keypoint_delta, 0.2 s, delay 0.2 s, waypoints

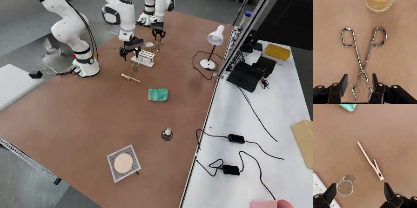R -143 590 824, 0 100 0, -84 0 -54, 89. L 70 689 1316, 1 100 -1, -96 1 27, 51. Camera 760, 6 81 58, 100 -7 0

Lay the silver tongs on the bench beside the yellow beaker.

R500500499496500498504499503 L500454501460499511534501492
